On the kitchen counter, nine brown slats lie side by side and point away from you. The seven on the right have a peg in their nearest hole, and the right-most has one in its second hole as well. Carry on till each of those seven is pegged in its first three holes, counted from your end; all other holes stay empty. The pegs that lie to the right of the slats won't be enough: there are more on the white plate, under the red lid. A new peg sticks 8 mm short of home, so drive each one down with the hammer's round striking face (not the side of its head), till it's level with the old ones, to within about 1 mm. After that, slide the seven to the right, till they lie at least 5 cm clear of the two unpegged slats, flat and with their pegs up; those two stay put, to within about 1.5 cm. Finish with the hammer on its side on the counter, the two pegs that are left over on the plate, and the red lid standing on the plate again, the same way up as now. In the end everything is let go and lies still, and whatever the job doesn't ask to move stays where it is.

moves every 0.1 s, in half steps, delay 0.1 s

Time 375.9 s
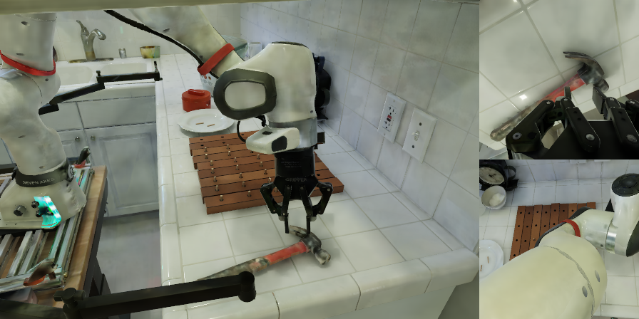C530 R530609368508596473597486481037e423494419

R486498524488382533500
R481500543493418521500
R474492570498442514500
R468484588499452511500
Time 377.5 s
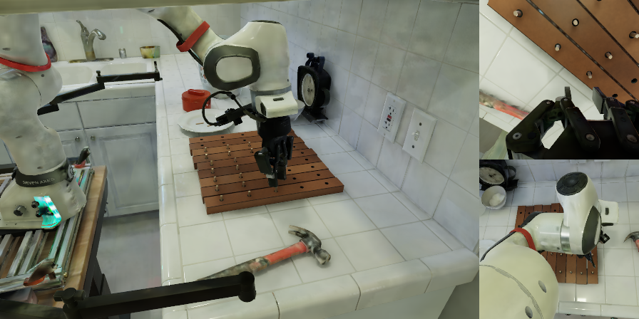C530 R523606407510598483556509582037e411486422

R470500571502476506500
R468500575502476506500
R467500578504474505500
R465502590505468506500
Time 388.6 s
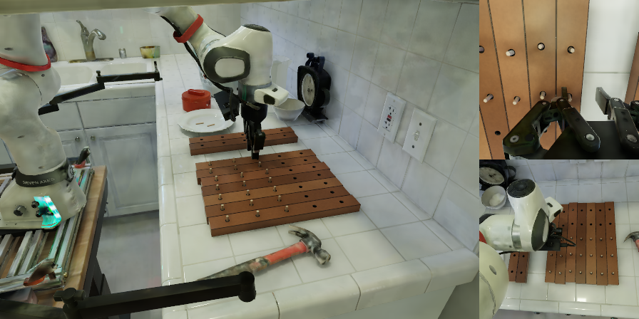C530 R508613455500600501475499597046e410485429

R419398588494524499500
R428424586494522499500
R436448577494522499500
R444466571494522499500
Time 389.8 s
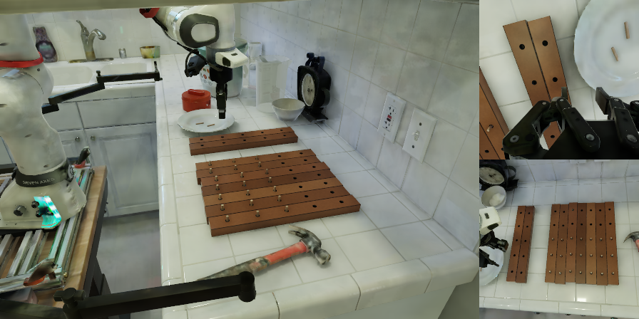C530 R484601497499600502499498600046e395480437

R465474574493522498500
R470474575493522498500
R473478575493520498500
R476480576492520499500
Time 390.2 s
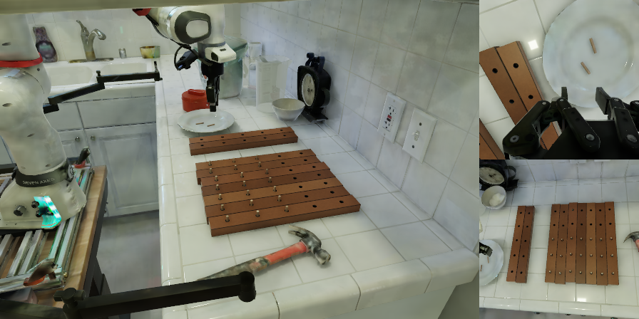C530 R476600510499600503508497600046e394480439

R476482576490520498500
R477482577490520498500
R479482579490520498500
R479482579490520498500
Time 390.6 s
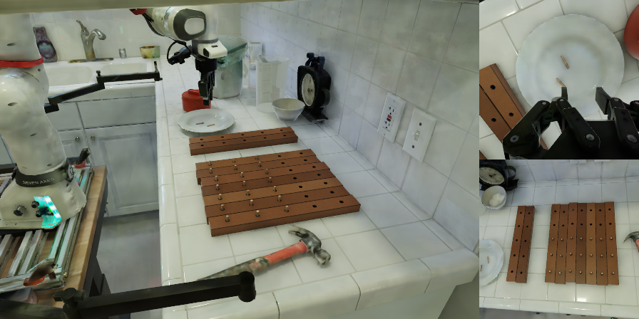C530 R470600523499600503516497599046e396481442

R481482579490520498500
R481482579490520498500
R483482581491520495500
R483482581491520495500
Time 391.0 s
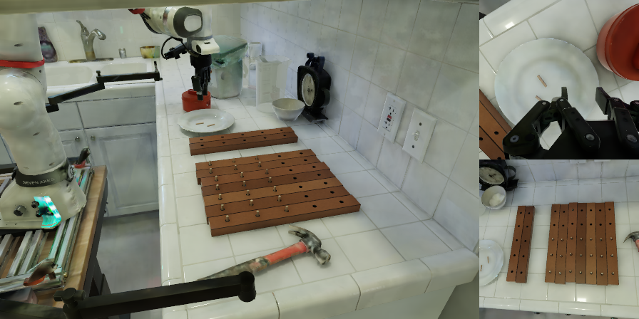C530 R463600536498600503523498597046e399483447

R481482582491522495500
R481482582492522496500
R486482578492520496500
R498482555491516495500
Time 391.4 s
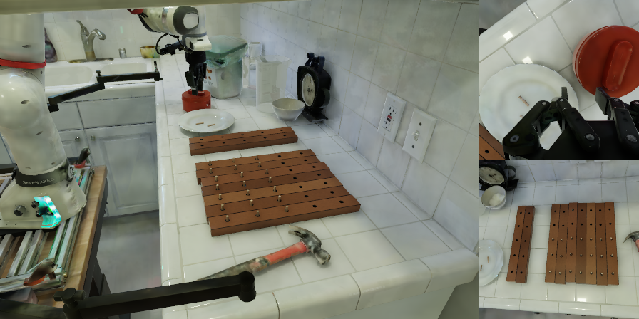C530 R457600549497600503531498595046e402486452

R502482547491516495500
R507480541492518493500
R507480538492516493500
R508478532492516493500
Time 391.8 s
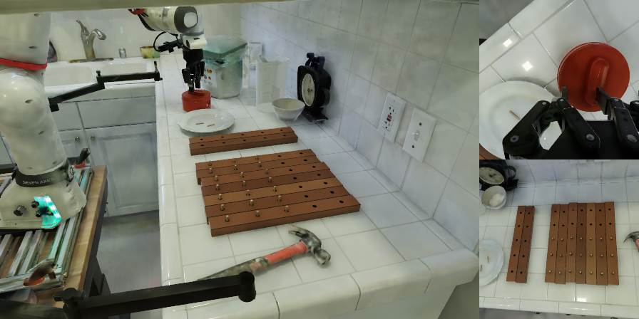C530 R453600558496600503536499593046e404489456

R510480522491512492500
R514484514491512492500
R516488510491510492500
R516492507491510492500
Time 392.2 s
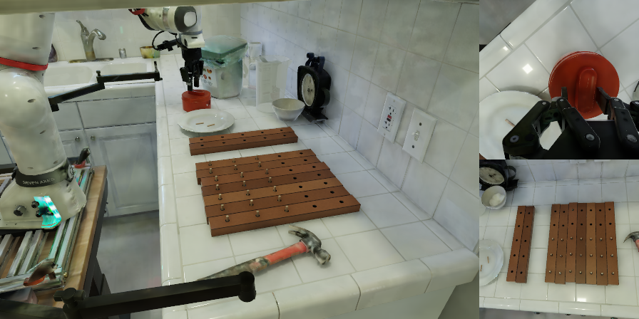C530 R451601562496600502540499592046e405491459

R518494506492510491500
R518494506492510491500
R519490505492510491500
R522486502494508492500
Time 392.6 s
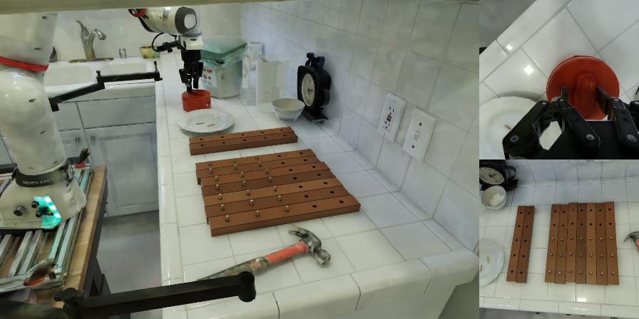C530 R450603563496600502542500591046e406492460

R524482501495506491500
R526480500494506489500
R524478498494506489500
R524478498494506489500
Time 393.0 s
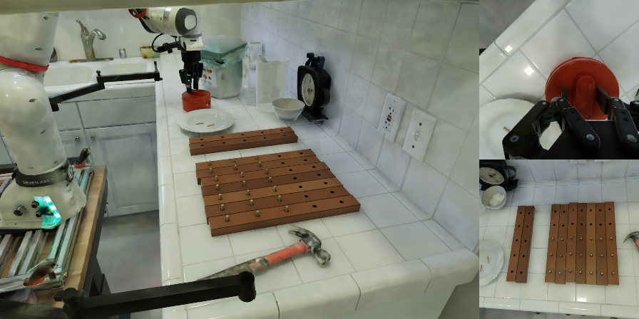C530 R450603564496600501543500590046e406493461

R519482498495504494500
R512486496495504497500
R506494495
R502498496
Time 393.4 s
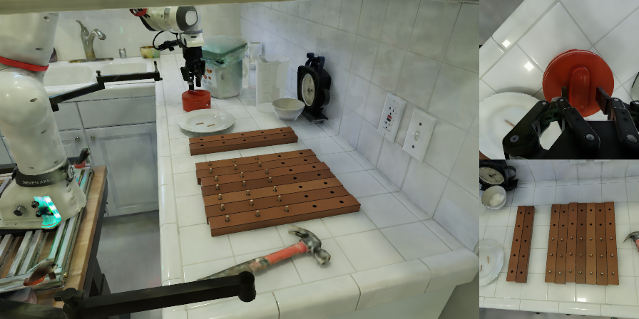C530 R453601564499600499545501589046e406493461

hold
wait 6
R500508503
R500514503502502499500
R501520504
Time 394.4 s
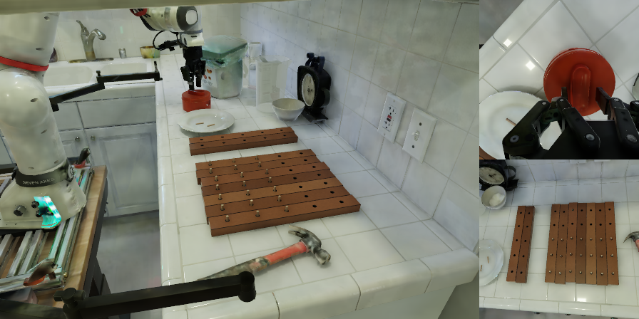C530 R453601564500600498545502589046e406493461

R503522503
R502522506
R503518507
R503516507
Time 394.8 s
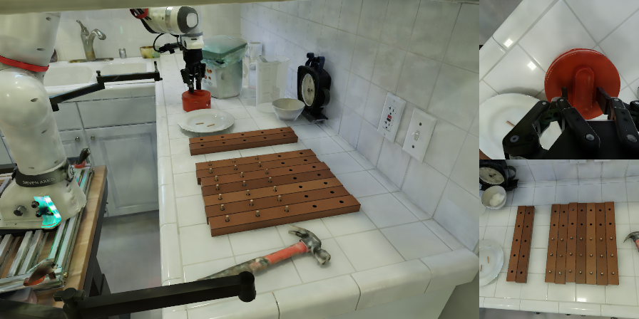C530 R453604563499600497546503589046e407494462

R505514509
R503510507
R503506507
R502504509
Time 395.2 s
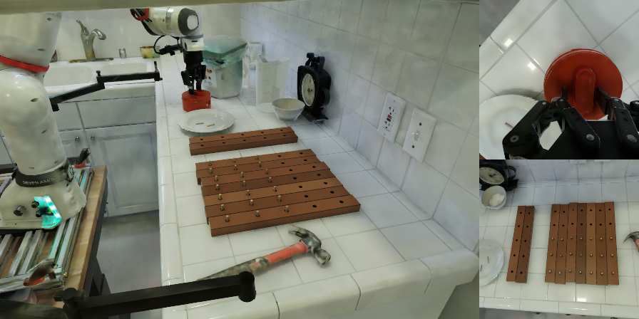C530 R453605563499600497546503589046e407494462

R502502509
R503502507
R501504504
R500504500
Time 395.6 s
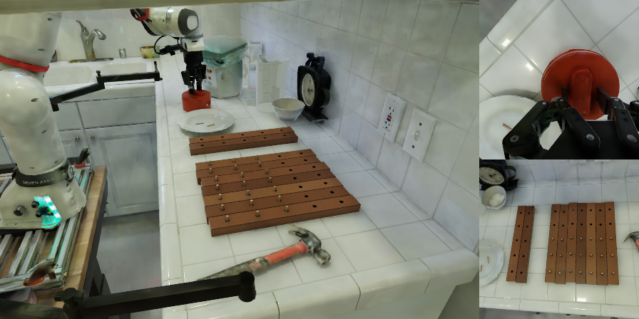C530 R453605564500600498546502589046e408494463

hold
hold
hold
hold
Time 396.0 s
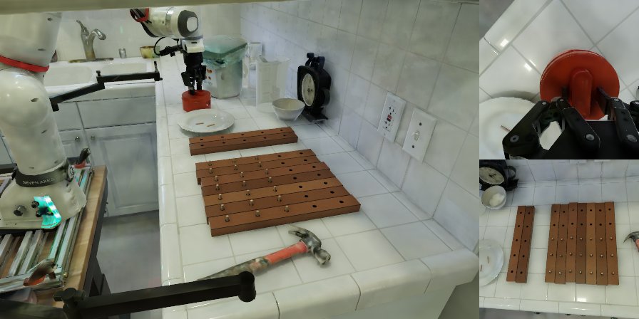C530 R453606564500600499546501589046e408494462

R500496497
R500496497
R500496497
R500496497
R500496497500500500460
R500496497500500500460
R500496497498500501460
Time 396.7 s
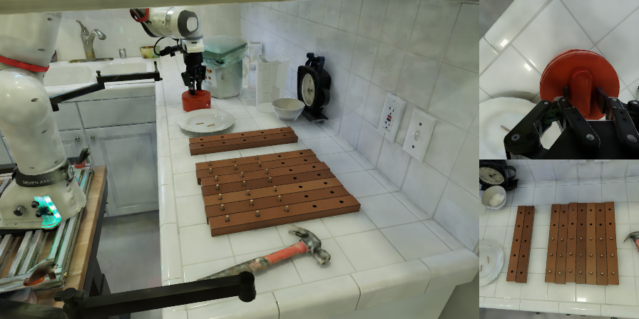C530 R453606564500600499546501589037e407494462

R499498498498500501469
R499498498498500501473
R499498498498500501473
R499488498498500501473
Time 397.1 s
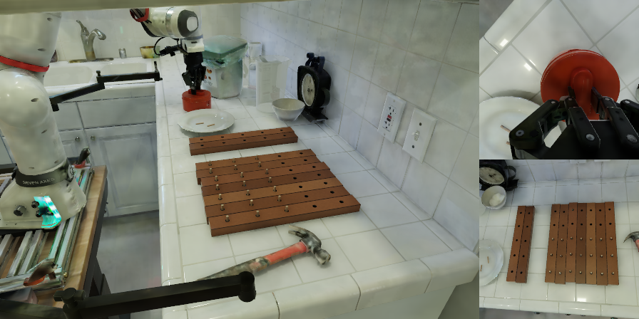C530 R454606564500600499546500589027e407494462

R499480498
R499452498
R497428497
R502424480
R505428465
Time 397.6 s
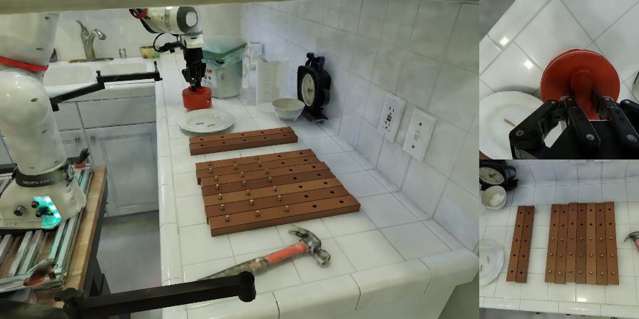C530 R454601564502600499546500589027e406493461

R511452440501500507490
R515476419501498507490
R514492415501496507490
R513500410501496507490
